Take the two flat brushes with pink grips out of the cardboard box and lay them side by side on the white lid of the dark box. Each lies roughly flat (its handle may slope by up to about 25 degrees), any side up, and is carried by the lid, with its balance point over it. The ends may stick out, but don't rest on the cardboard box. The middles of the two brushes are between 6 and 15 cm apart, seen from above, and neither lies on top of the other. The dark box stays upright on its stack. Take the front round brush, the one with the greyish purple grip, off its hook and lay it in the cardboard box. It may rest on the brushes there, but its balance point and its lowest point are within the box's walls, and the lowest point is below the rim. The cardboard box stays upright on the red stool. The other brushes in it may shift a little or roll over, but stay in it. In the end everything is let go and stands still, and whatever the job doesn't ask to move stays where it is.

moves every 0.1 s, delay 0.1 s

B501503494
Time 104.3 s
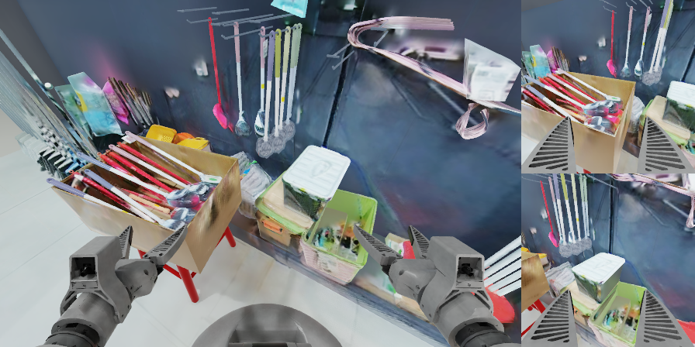C541 R574610326503538593600499497119e548558166 L439609327498537593600499502119e440554164 E500542

B501507488
B502511484
B503514481
B504515481
B504516481
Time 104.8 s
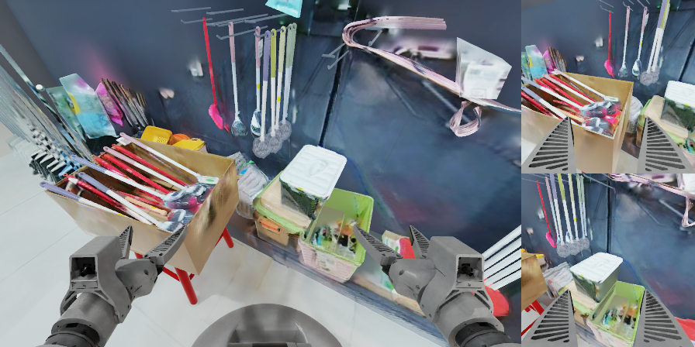C542 R580610327503538593600499497119e555558166 L445609327498537593600499502119e447554164 E500542

B505516481
B505516481
B505516481
B505516481
B504517481
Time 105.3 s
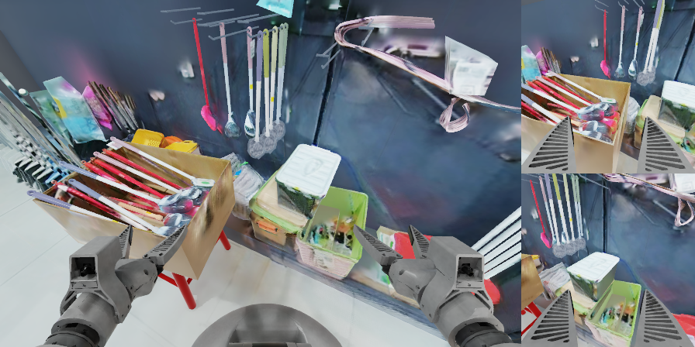C541 R573606326503538593600499498119e549554165 L438605326498537593600499503119e440550163 E500542

B504517481
B504517481
B505517481
B505516481
B505516481
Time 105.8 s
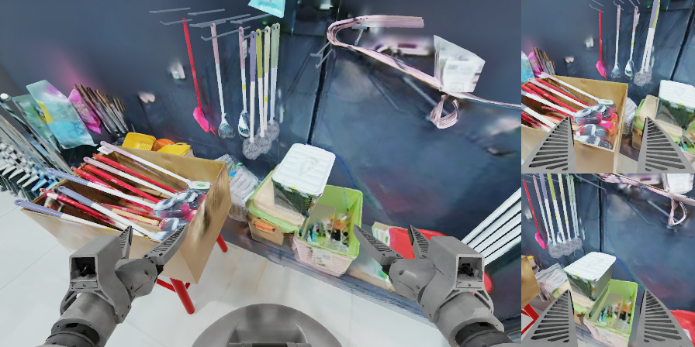C542 R571612320503538593600499498119e548560159 L437611320498537593600499503119e439556157 E500542

B505516481
B505516481
B504516481
B504517481
B504517480
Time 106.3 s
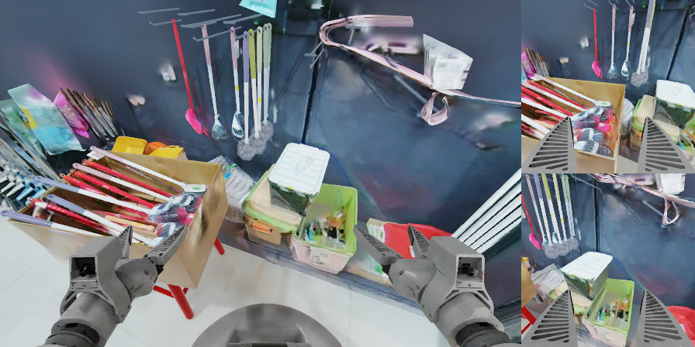C542 R576610325503538593600499497119e551558164 L441609325498537593600499503119e443554162 E500542

B505517481
B505517481
B505516481
B505516481
B504516480
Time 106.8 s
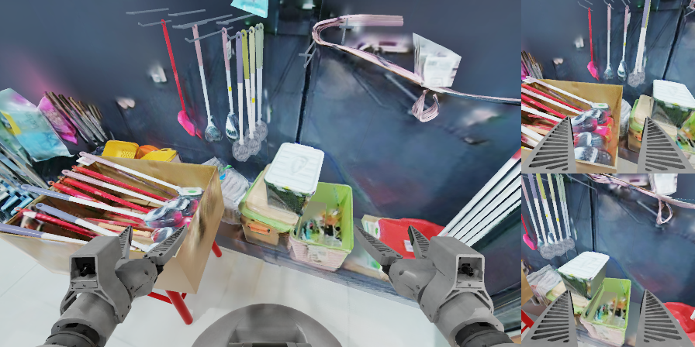C542 R575611323504538593600499496119e548558162 L440610325499537593600499501119e439555162 E500542

B504516480
B504517481
B504517481
B504517481
B505517481
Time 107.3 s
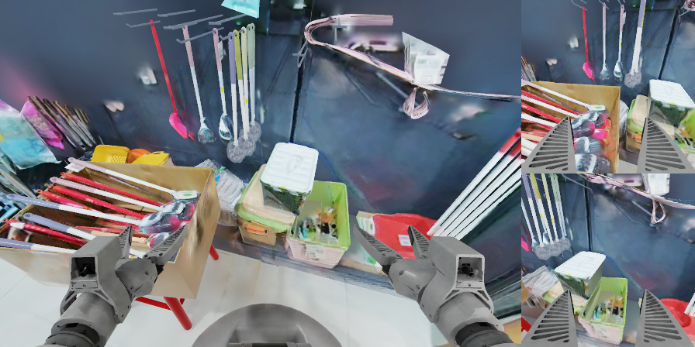C542 R574610328500538593600499500119e554558167 L439610325495537593600499505119e446555162 E500542

B505517481
B505517481
B504516481
B504516481
B504516481
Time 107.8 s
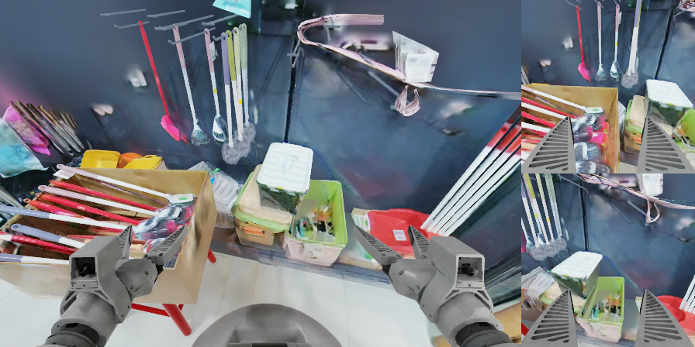C542 R573609326503538593600499497119e549557165 L439609326498537593600499503119e441554163 E500542

B504517481
B504517480
B504517481
B504517480
B504517481
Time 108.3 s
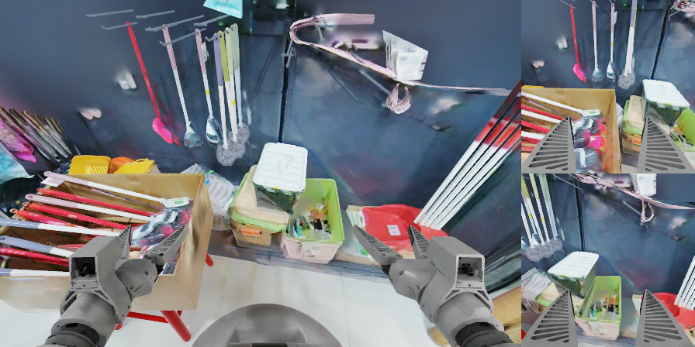C541 R573609324503538593600499497119e548557163 L438609324498537593600499502119e440554161 E500542

B504517481
B505517481
B505517481
B505517481
B504517481
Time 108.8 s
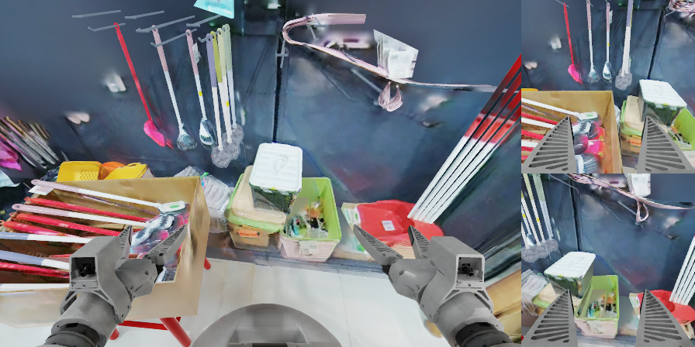C541 R573609327504538593600499496119e547557166 L438609328499537593600499502119e439554165 E500542

B504516481
B504516481
B504516480
B504517480
B504517481
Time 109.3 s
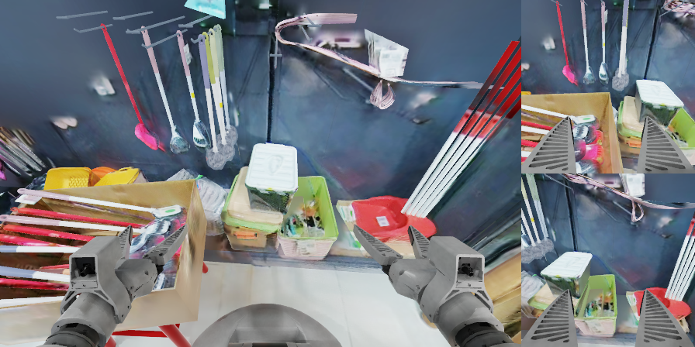C542 R575611325503538593600499497119e551559164 L440611325498537593600499503119e443556162 E500542

B504517481
B504517481
B504517481
B504517481
B504517481
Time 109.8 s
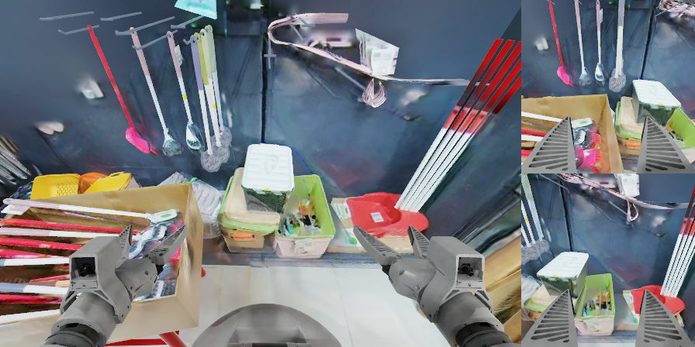C542 R569613323504538593600499496119e544561163 L435612324499537593600499502119e435557161 E500542

B504517481
B504517481
B504517481
B503517481
B503517481
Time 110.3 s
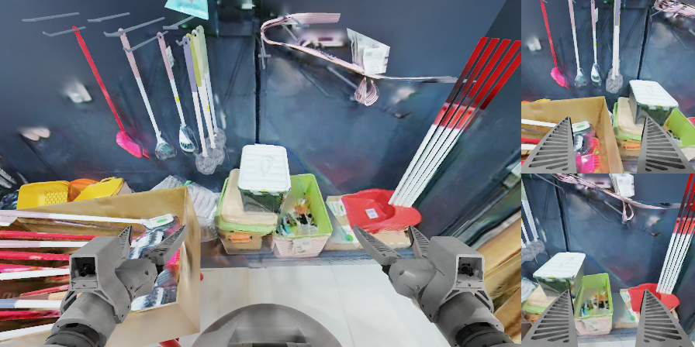C541 R574610326503538593600499498119e550558166 L439609326498537593600499503119e442554163 E500542

B503517481
B503513486
B502509492
B502506497
hold
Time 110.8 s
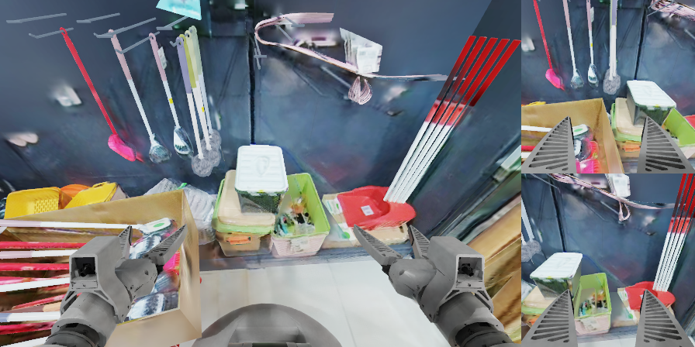C542 R574611325502538593600499498119e550559165 L439610325497537593600499503119e442555162 E500542

hold
hold
hold
L491502499499503504460
L482504499497507507460
L476505499496510509460
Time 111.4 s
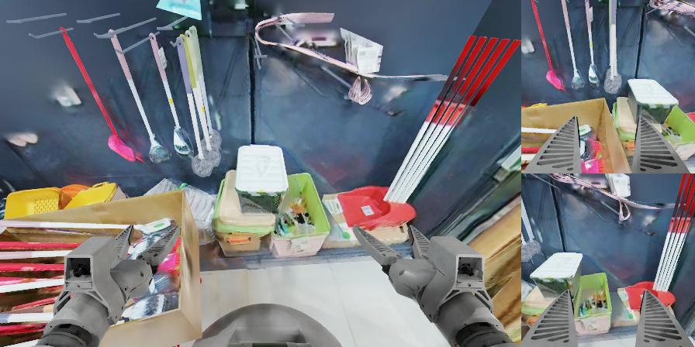C542 R575610324504538593600499496119e549558163 L438609325499537593600502500098e440554162 E500542

L473504499496512511460
L472506499495512512463
L472507499495512512487
L472506500496513511500
L471506500496513511500e464490511
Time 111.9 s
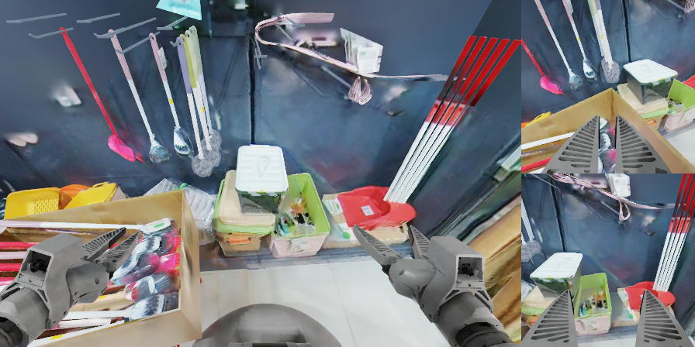C542 R575610324504538593600499496119e549558163 L420613323509547588595524477026e425552165 E500542

L471505500496513512500e465488512
L472506499495513512500
L471506499495512512500
L470506500496513512500
L470506499496513512500
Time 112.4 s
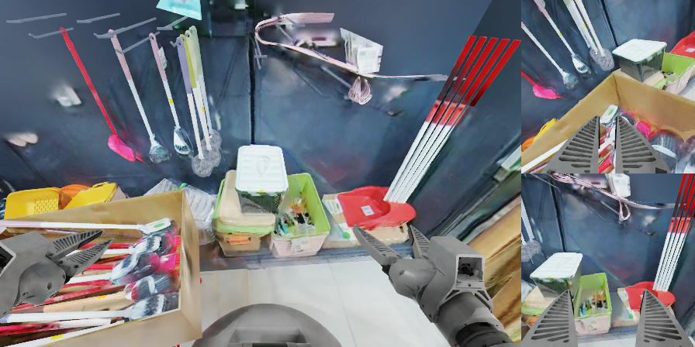C542 R575610324504538593600499496119e549558163 L406616322516556581582538458026e411547170 E500542

L468505499496512513500
L469505499495512513500
L469506499495513513500
L469507499495513513500
L468506499495513512500
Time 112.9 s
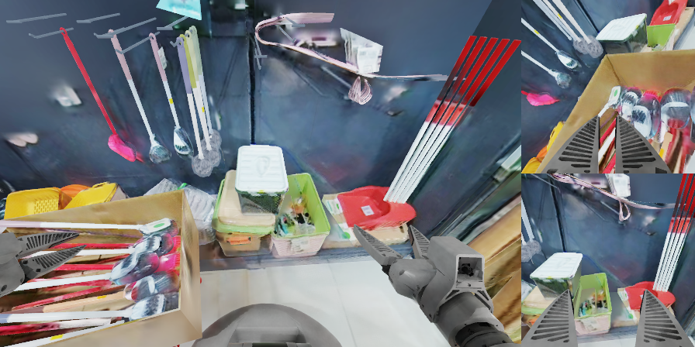C542 R575610324504538593600499496119e549558163 L387619321519567572558551436026e397541180 E500542

L468506499495513512500
L468506499496512513500
L468505500496512513500
L468505500495513512500
L468505500495513512500
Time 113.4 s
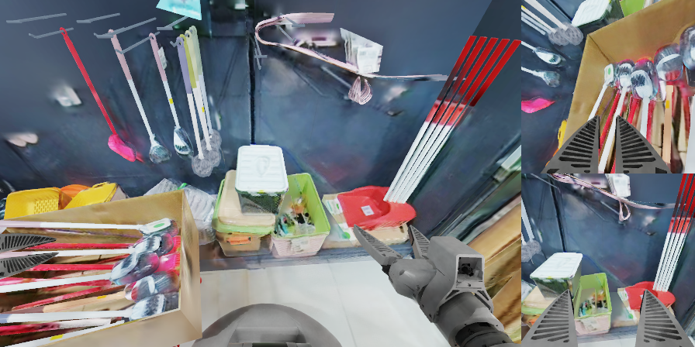C542 R575610324504538593600499496119e549558163 L370623319518577561530555422026e388537191 E500542

L468505500496512513500
L473508502497511511500
L478511505497509509500
L486517509498506506500
L493521512499504504500
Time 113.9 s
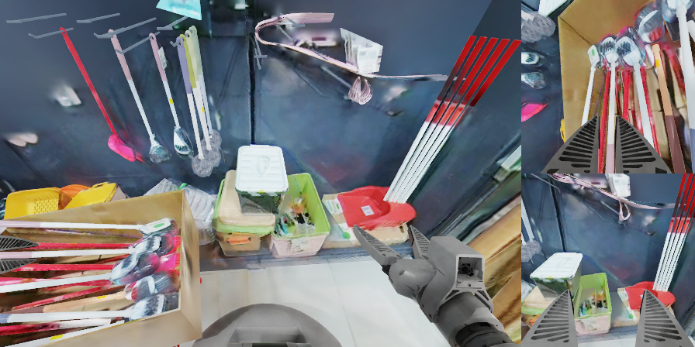C542 R575610324504538593600499496119e549558163 L356629319513584553505553415026e382534203 E500542

L498521513500502502500
L501519514
L501516512
L499507508
L499506507
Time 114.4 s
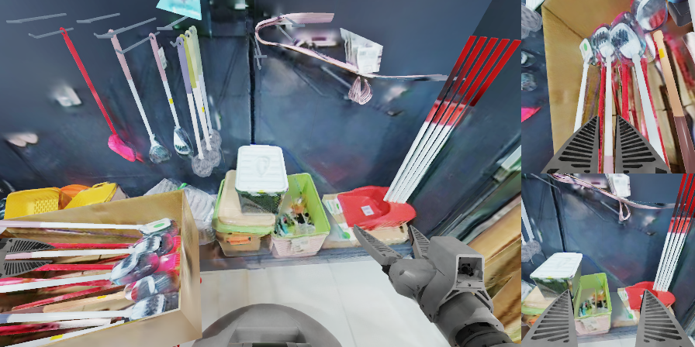C542 R575610324504538593600499496119e549558163 L356639323513584552501552415026e380536210 E500542

L499509507
L499508507
L499506506
L499504505
L499504504
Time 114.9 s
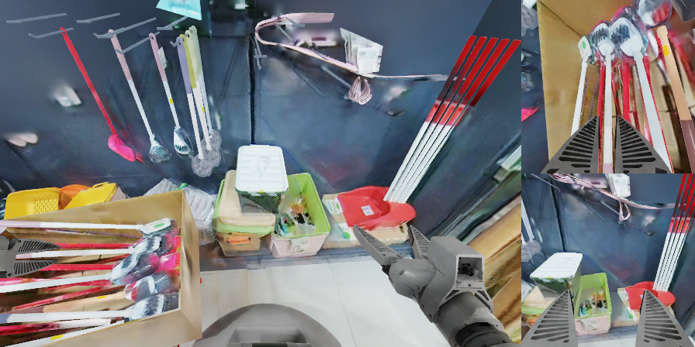C542 R575610324504538593600499496119e549558163 L356643325513584552501552415026e379537213 E500542

L499504504
L499503504
L499503504
L499503504
L498501503
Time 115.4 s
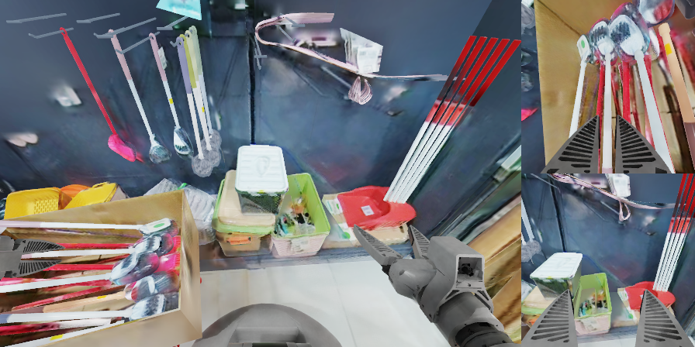C542 R575610324504538593600499496119e549558163 L356645326513584552501552415026e379537214 E500542

L498500502
hold
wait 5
L500508505
L501514509
L500508509
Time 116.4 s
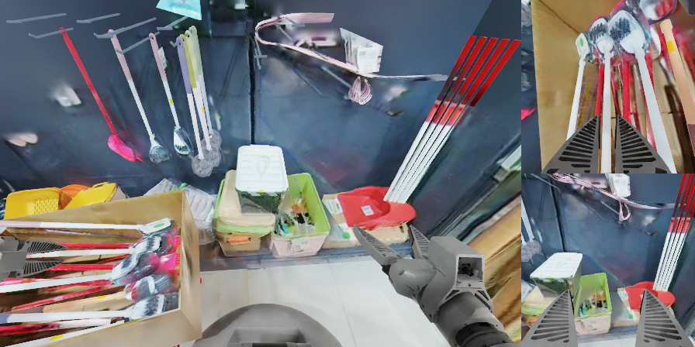C542 R575610324504538593600499496119e549558163 L356648328513585552501552415026e379538216 E500542

L500506508
L500508507
L500507507
L500505507
L500504505
